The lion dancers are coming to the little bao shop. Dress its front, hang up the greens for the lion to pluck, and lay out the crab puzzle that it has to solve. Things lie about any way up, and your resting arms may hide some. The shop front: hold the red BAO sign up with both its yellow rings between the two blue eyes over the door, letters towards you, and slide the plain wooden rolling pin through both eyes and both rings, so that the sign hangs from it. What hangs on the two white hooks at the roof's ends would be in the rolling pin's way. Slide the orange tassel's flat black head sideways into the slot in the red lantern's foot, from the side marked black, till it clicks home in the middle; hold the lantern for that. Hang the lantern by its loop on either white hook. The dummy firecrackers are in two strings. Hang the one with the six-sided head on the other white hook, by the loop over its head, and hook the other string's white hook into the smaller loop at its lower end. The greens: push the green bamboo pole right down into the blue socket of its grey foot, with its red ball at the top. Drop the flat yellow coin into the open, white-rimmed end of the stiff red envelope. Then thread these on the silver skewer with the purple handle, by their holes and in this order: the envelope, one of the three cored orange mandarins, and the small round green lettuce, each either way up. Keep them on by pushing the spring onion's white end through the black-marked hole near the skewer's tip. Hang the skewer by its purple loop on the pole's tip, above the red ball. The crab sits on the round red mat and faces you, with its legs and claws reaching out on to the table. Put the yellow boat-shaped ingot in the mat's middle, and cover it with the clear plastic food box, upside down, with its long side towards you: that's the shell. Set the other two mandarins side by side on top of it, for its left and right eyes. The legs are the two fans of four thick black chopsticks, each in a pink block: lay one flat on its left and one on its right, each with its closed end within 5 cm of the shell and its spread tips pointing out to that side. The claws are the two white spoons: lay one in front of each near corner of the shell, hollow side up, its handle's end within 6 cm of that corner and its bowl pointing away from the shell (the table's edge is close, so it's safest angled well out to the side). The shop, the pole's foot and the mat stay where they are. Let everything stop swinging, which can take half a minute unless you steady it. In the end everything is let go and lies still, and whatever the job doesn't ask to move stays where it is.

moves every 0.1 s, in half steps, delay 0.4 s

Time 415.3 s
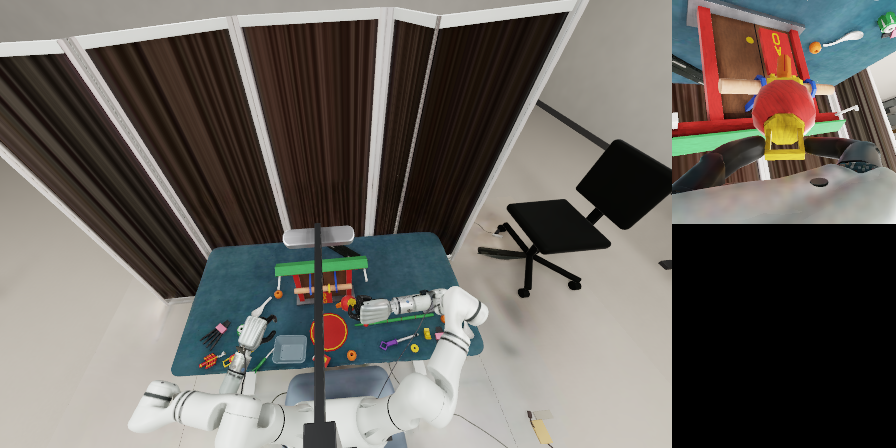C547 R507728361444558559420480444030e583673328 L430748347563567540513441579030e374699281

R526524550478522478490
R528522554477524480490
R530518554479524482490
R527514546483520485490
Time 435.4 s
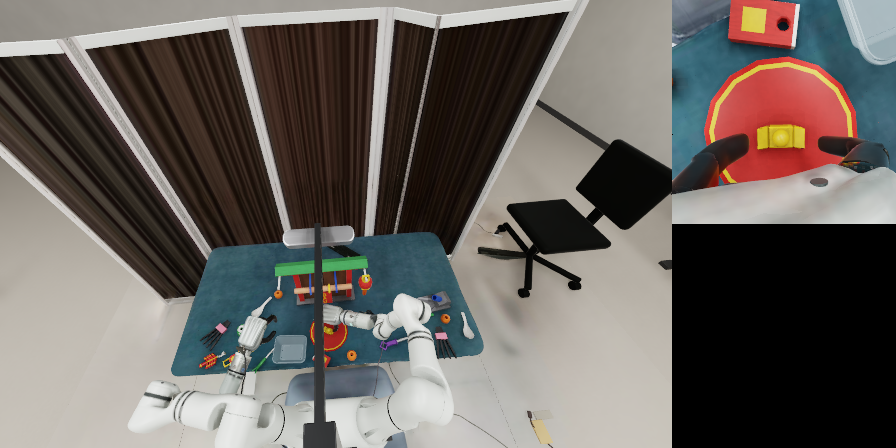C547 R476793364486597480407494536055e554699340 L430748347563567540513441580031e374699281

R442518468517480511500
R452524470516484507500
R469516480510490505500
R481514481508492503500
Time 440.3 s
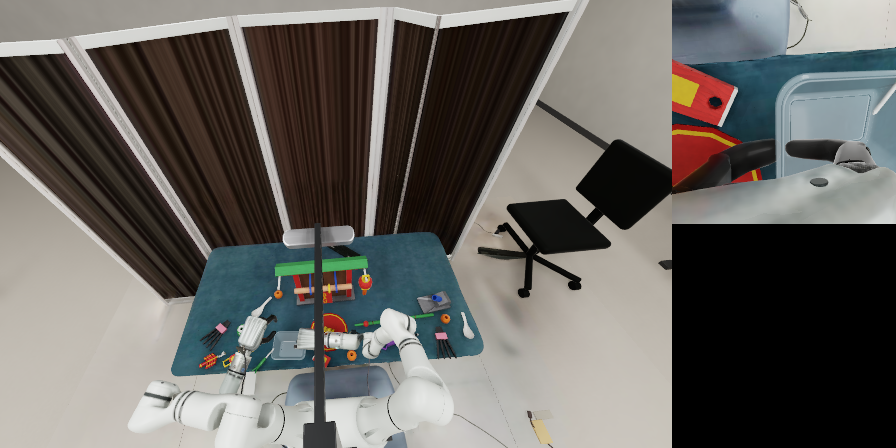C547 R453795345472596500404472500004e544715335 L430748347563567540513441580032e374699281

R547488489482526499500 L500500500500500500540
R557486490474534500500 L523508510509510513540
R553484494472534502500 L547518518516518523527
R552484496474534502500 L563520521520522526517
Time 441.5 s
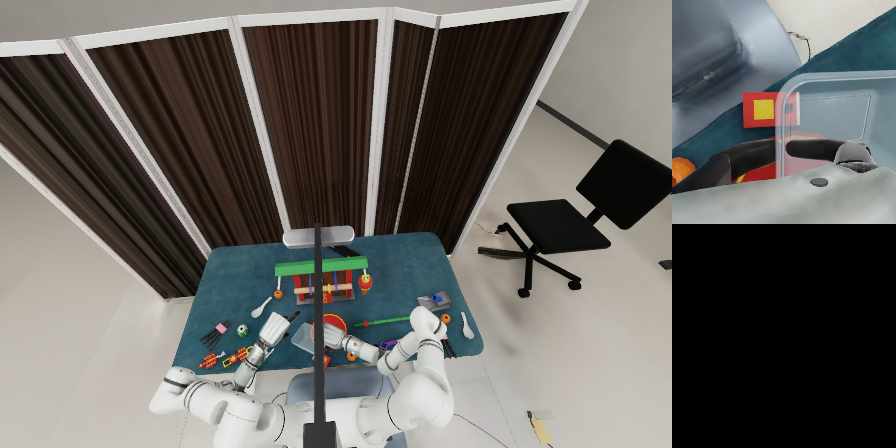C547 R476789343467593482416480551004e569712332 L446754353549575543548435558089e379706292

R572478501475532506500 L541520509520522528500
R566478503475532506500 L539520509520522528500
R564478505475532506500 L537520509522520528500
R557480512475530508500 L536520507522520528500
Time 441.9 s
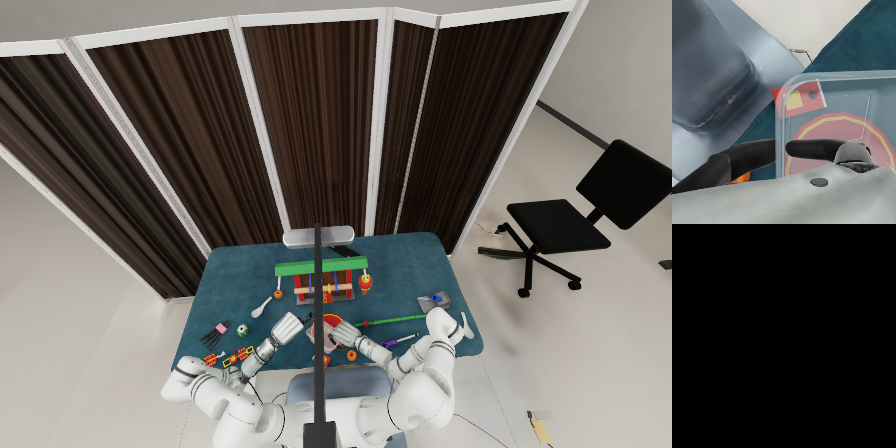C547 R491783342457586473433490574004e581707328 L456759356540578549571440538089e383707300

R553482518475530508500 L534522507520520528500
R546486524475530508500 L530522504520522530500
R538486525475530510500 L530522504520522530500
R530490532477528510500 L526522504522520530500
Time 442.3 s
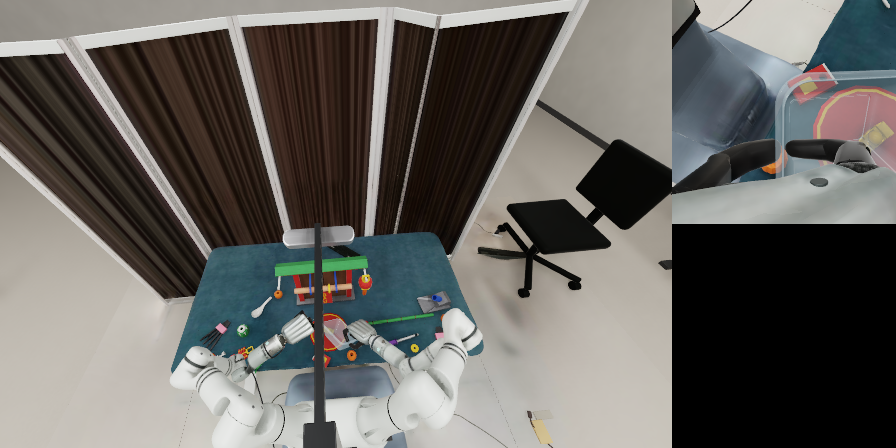C547 R504779343446578468451502587004e589700323 L464763358532577556585451518090e387706306

R523494536477528510500 L526522506522520530500
R515498543477528510500 L524522504520520530500
R508500549475526510500 L524520506520520530500
R498500556475526512500 L526520504520520530500
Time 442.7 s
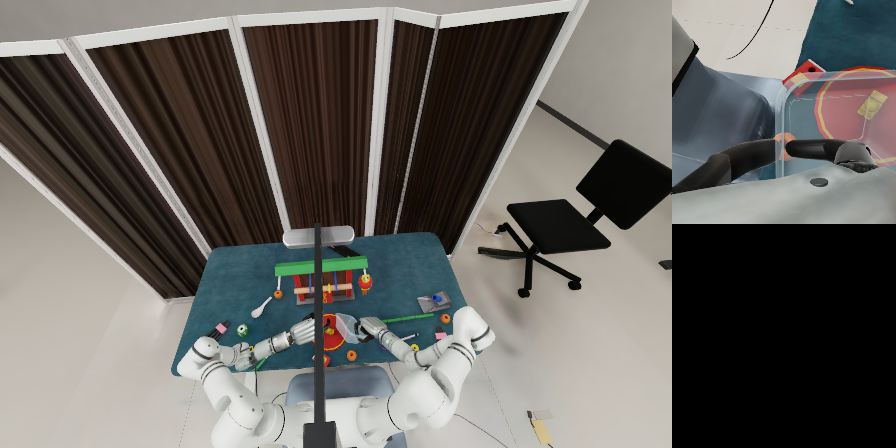C547 R512777348433567468471516594004e593693322 L470767359525573563595469499090e392704312

R493502562477526512500 L526518504522520530500
R487506565477526512500 L528518502522520530500
R483508569477528512500 L528518504520520530500
R485504543487516507500 L530518504520520530500
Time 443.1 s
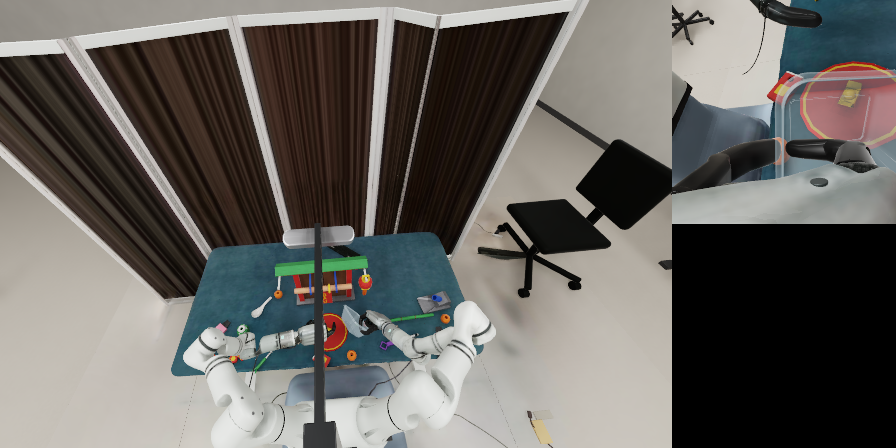C547 R513777356423557471486530594004e591688323 L474771360520569570598487485090e395700317

R491502511 L530518504522520532500
R496502498 L532516504520520532500
L532514506520520530500
L535512509522520530500
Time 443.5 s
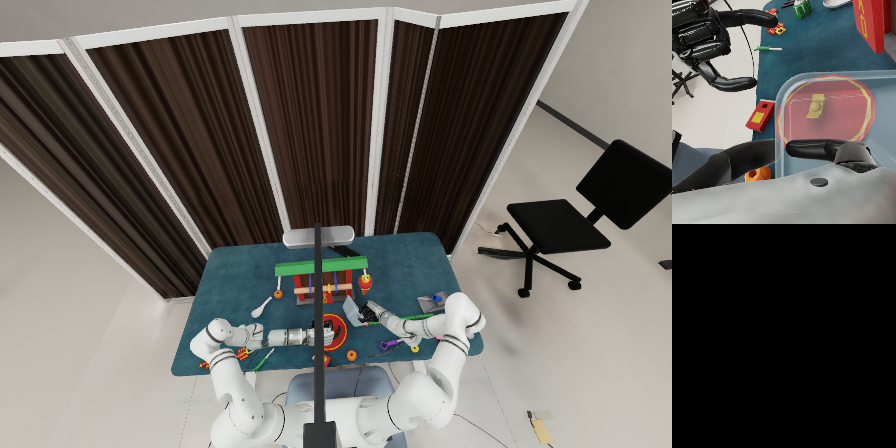C547 R511778368414546478501544590004e586685328 L480774361516561577595511471090e401696322

L538514507522520530500
L540512507520520530500
L540512505520520530500
L526506502513512517500
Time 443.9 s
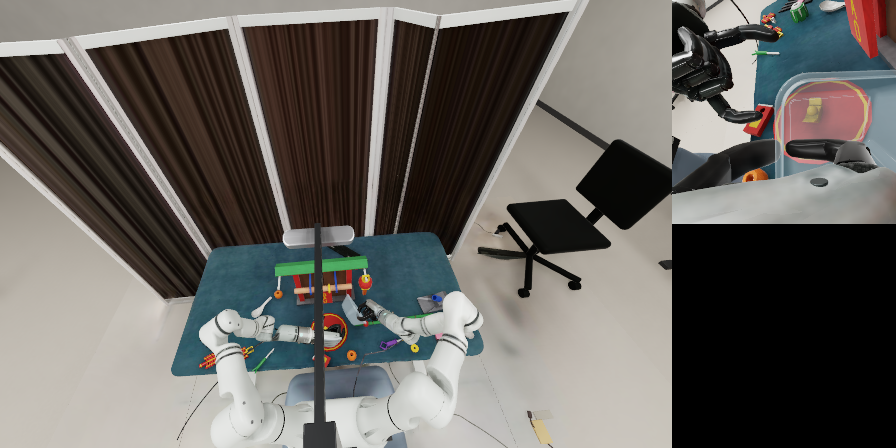C547 R511778369414546478501545590004e584684329 L486778362515553583585535462090e409690327

L522506502509510515500
L522508504511512519500
L526506502513514517500
L514506503509508511500
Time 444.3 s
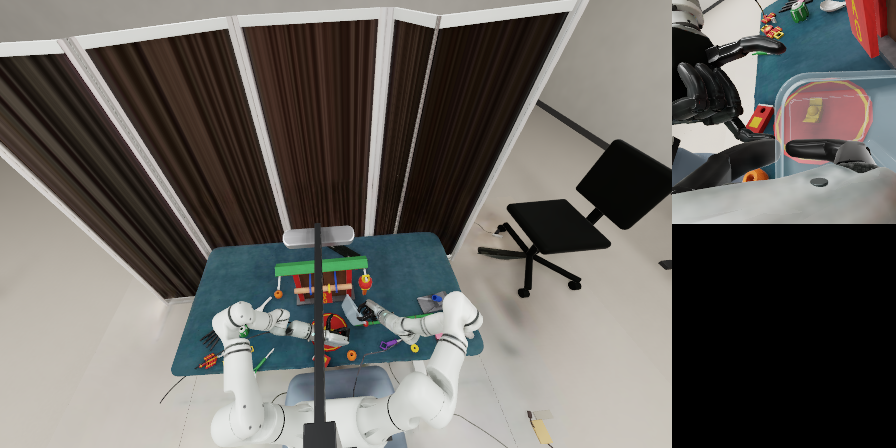C547 R511778369414545478501545589004e584685329 L493780364517544588571556458090e418685331

L510506503507506511500
L512504503507506511500
L514504501507506511500
L512504501505506510500
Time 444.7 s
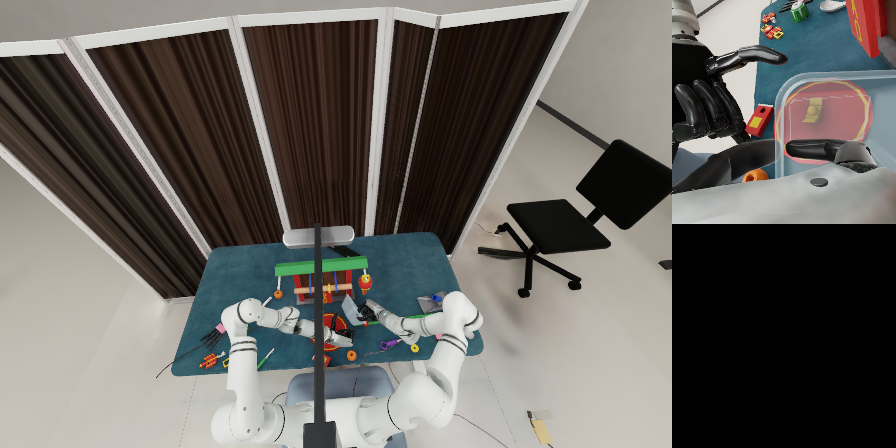C547 R511778369414545478501545589004e584685329 L497781364519540590562566458090e425683332

L512504499505506510500
L514504501507508511500
L508504503506504506500
hold
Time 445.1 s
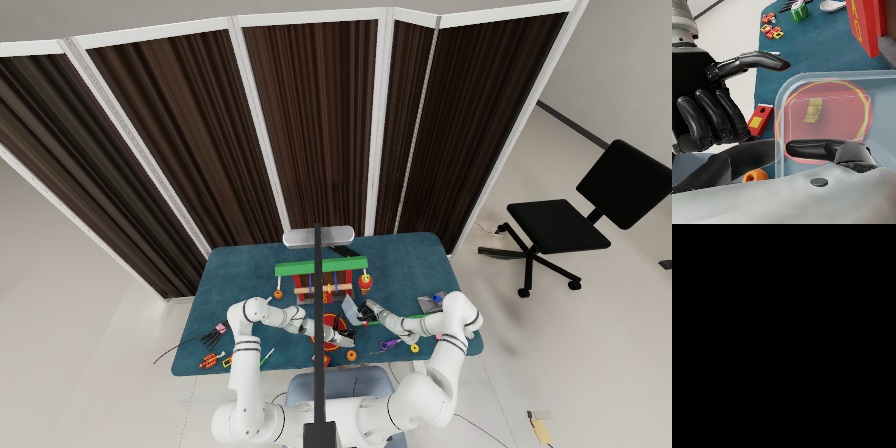C547 R511778369414545478501545589004e584685329 L500782365519537591555572459090e430681333

hold
hold
hold
L503504508498502498500
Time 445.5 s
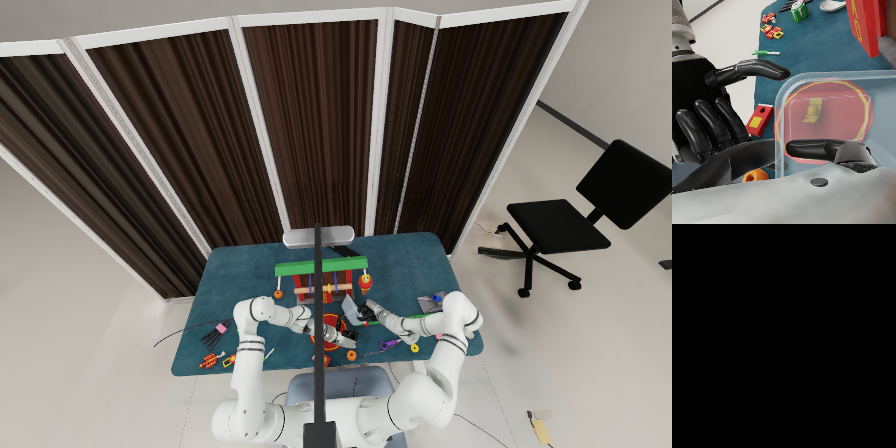C547 R511778369414545478501545589004e584685329 L502783365521535591550577459090e434680333

L505508518498504496500
L505508518500506496500
L505508510
L504504504498502498500
L504504506
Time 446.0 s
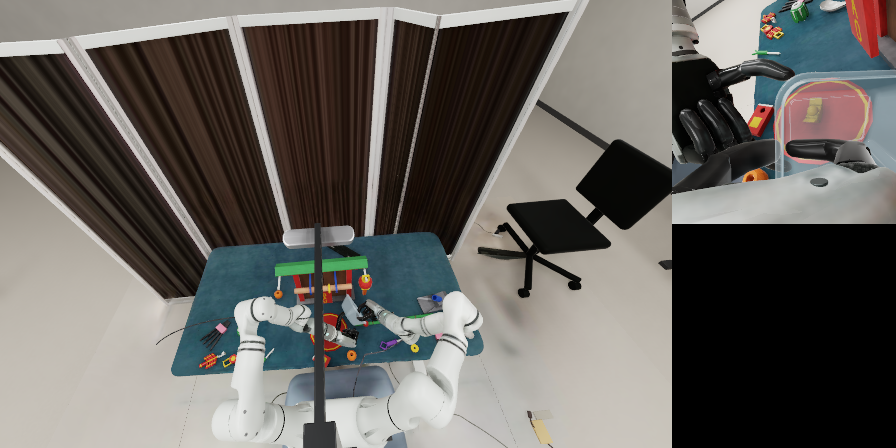C547 R511778369414545478501545589004e584685329 L502783366521535591551576459090e435681333

L503504510
L503504510
L503504510
L503504508
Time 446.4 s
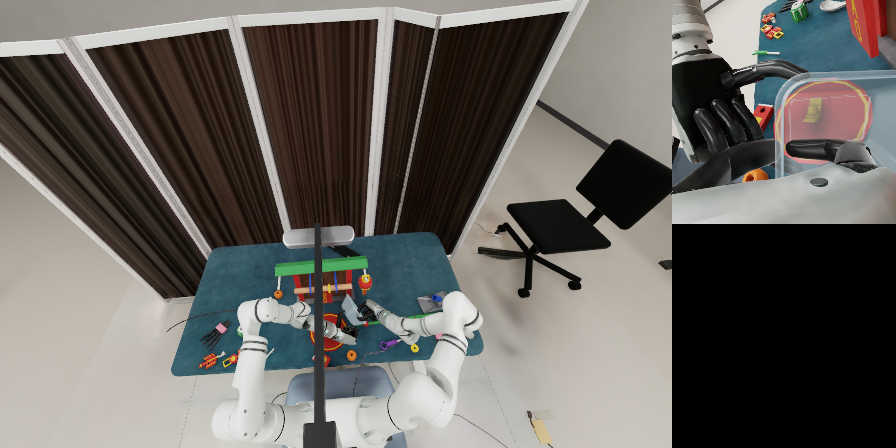C547 R511778369414546478501545589004e584685329 L503784369523535591552574458090e437683333

L502502504
hold
hold
hold
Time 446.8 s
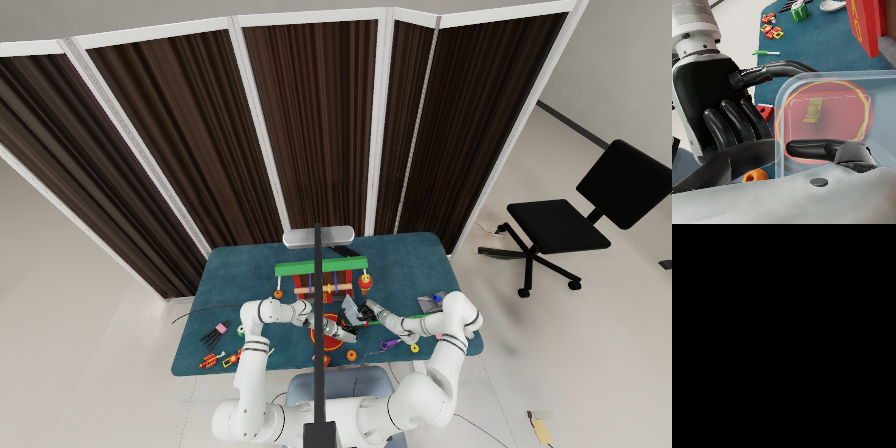C547 R511778369414546478501545589004e584685329 L503785371523535591552574458090e439684333

L500500500500502500460
L500500500500502500460
L500500498500500500460
L502500498500500500460
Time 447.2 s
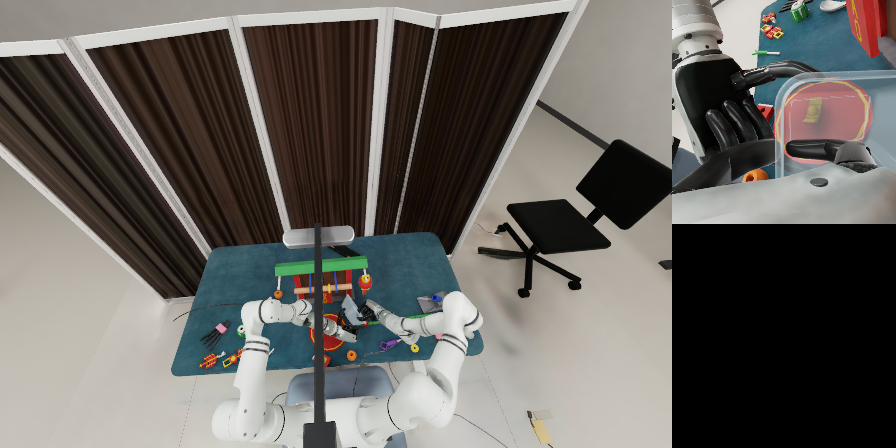C547 R511778369414546478501545589004e584685329 L503785371524535590552574457090e439684333

L500500498500500500460
L500500498500500500460
hold
hold
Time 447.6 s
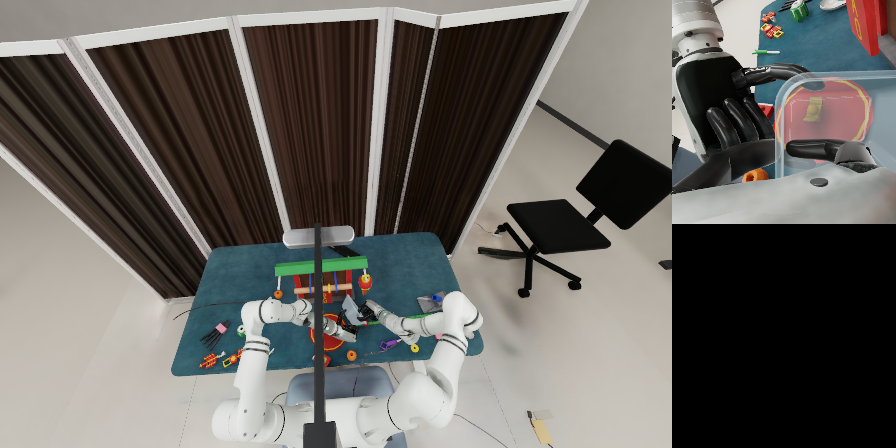C547 R511779369414546478501545589004e584685329 L503785372524535590551575457074e439684333

hold
hold
R500498502500500502514
R500498502500500502511
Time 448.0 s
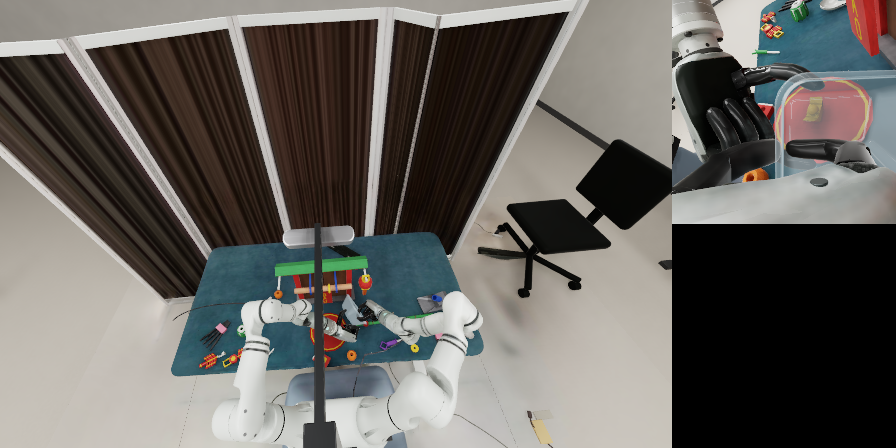C547 R511779369414546478501545589004e584685329 L503785372524535591551575458074e439684333

R500500502500500500505
R504504498
R506504498
R506504498
R504504498
hold
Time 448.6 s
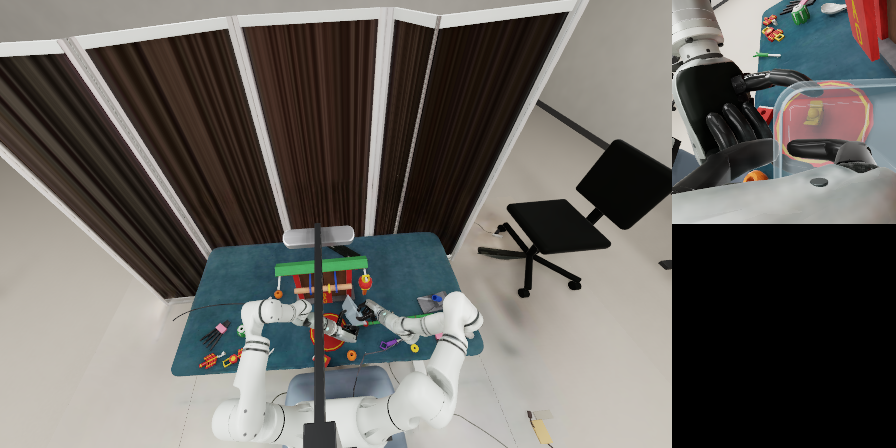C547 R510778369413545478500545589007e585685329 L503785371524535590551575457074e439684333

R529494508502498494500
R557484514505496490500
R563480519507496490500
R549500514509492481500
R537518509514488473500
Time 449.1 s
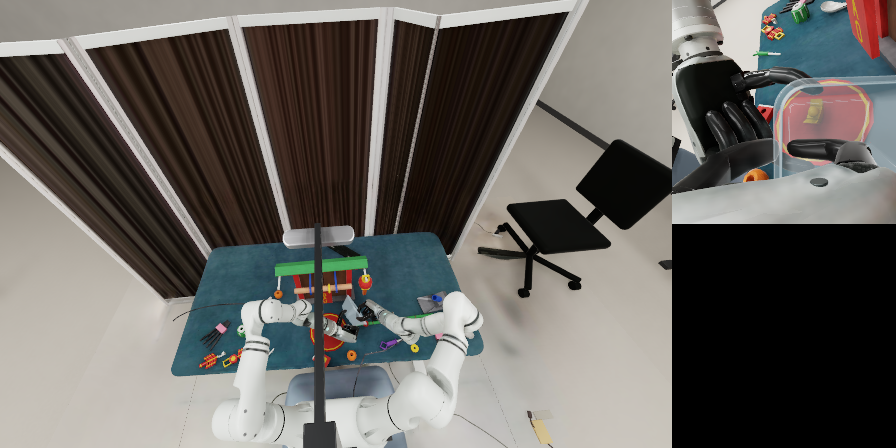C547 R511778369414546477500545589007e585684329 L503785371524535590551574457074e439684333

R531522510516486469500 L495488484488490495490
R530524506515486467500 L493478465475480490490
R528522506513486467500 L493472459469476486490
R528524504511486467500 L493472461471476486490
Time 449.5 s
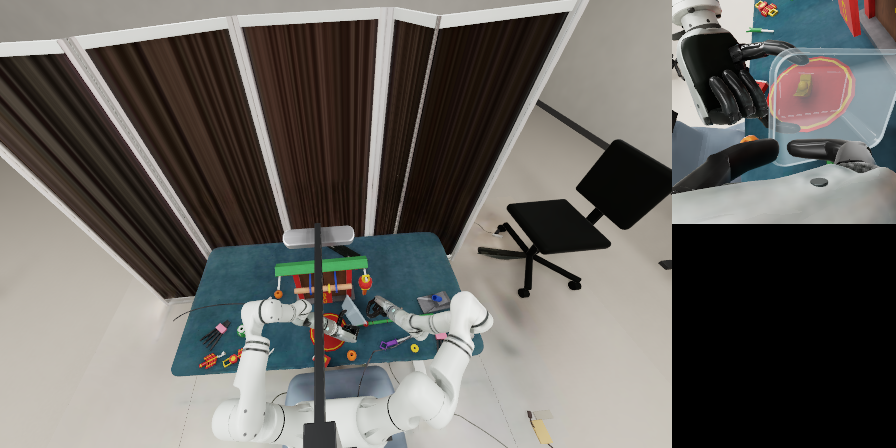C547 R523777372421557477501539592007e587679327 L503785371524535590551574457074e439684333

R528524506509486467500 L493474463471474488490
R526524506509486467500 L495476465471474488490
R525522508509484467500 L496478470473474486490
R526524506509484467500 L496480472473474486490
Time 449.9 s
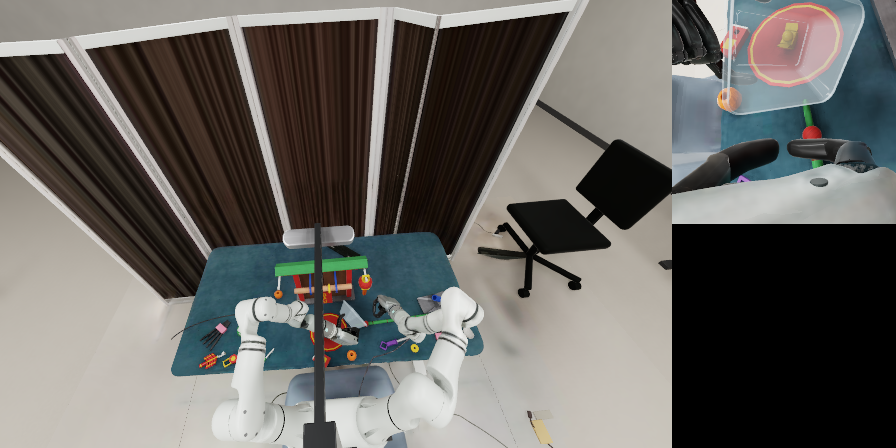C547 R531782374440577477501529596007e582678330 L502781364516549586562563453074e435680333

R526524506507486466500 L496480474471474486490
R526524506507488464500 L498480476471474486490
R523522508507486464500 L500480476473474486490
R524524506505486464500 L500482478473474486490
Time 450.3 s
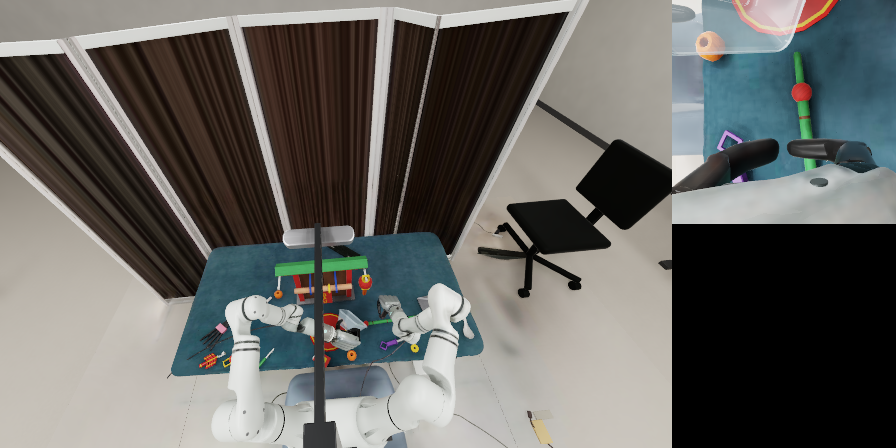C547 R538787376464591478497523597007e574679335 L501777357506565576575547454074e429677332

R524524506503486466500 L499484480471472486490
R524524506503486466500 L499484482471472486490
R524524506503486464500 L501484486473474484490
R522524506503488464500 L501486490473474484490
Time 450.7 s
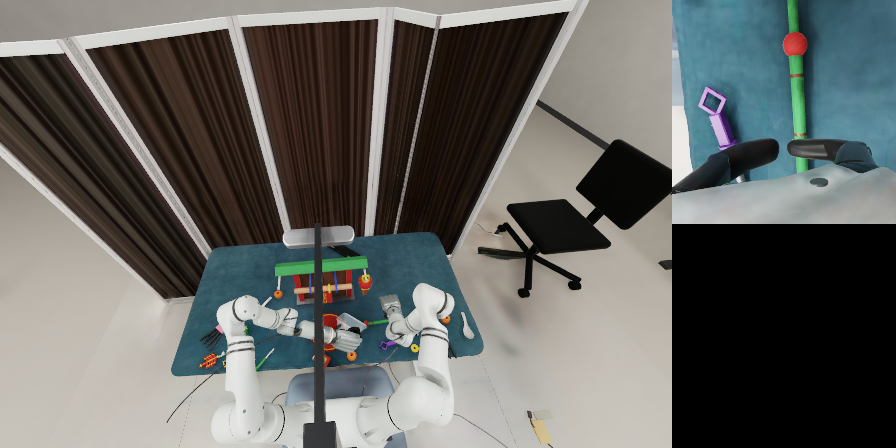C547 R545791378491598480494519598007e565683339 L501773352501578562587530461074e423677331

R520522505503488466500 L501488490475474486490
R516520503502490472500 L501490492479478488490
R512518503502492478500 L498492496483482491490
R508514503499492482500 L498494498485486491490
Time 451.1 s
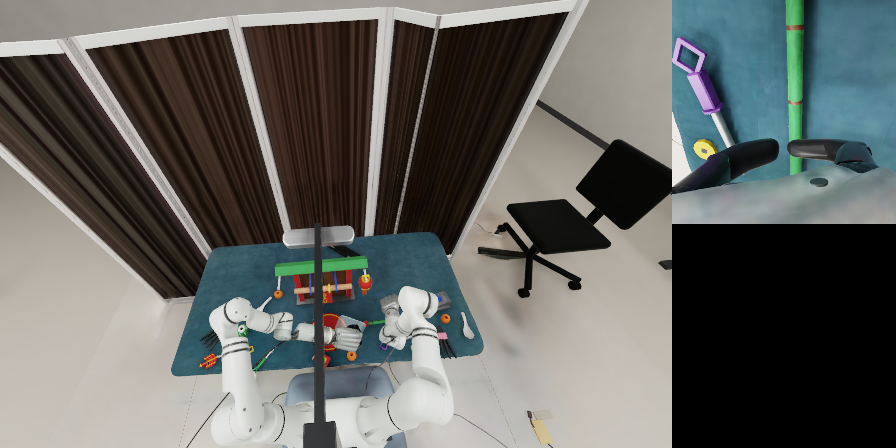C547 R552796380522596483489519598007e555689341 L501770348500590543596512475074e417678330

R506512500499494486500 L500494498489488491490
R504510500499496488500 L500496500490490493490
R504510500499496488500 L502498496488490495490
R502510502501494490500 L502496496490490495490
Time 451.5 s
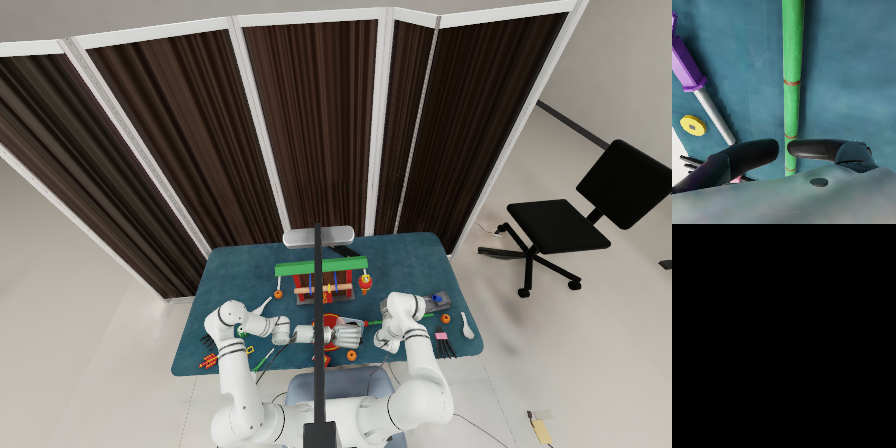C547 R556799381539591486487520597007e548694341 L501769347501594533599504486074e413680329

R502510500501496492500 L500498494492492495490
R500506498 L500498496485486491490
R496504498 L500496500477478484490
R496502498 L500496500485484489490
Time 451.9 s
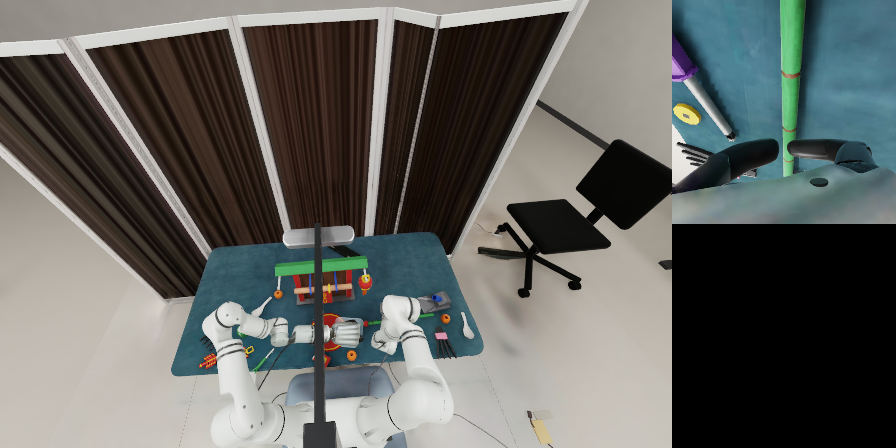C547 R558801382548587488486521597007e545698341 L501768347503596526600498494074e411682328

R496502498 L500500498494494496490
R494502498 L502498496
R496502498
R496502498
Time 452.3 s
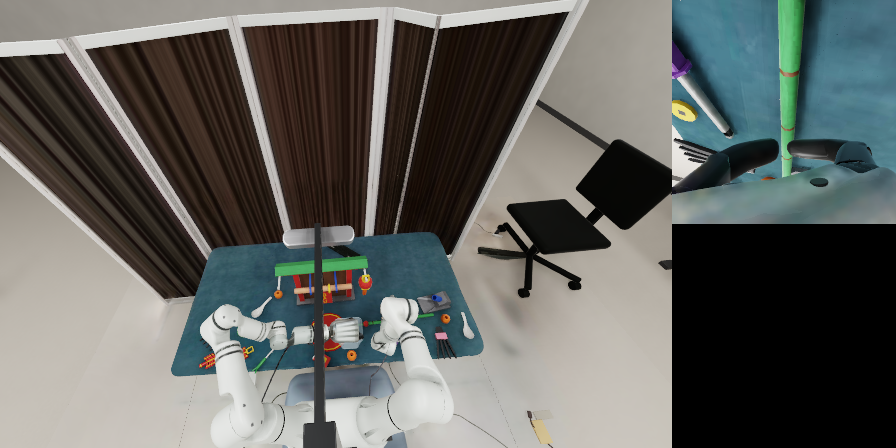C547 R559801382550586488486521597007e544699340 L501768347508598517599491505074e409684327

hold
hold
L500500502488488493490
L498498504479478486490
